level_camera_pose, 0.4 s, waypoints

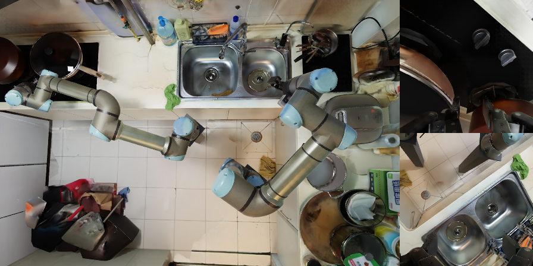R 247 1010 265, -21 96 15, -79 -26 56, 87. L -1153 1316 440, -36 78 52, -82 1 -58, 35. Camera 1530, -9 99 9, 100 9 0
R562752316479596515421474556087 L212829360464578552418501442035

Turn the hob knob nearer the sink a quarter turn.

R562752316478596515421474556087 L204869357468573560411500454034
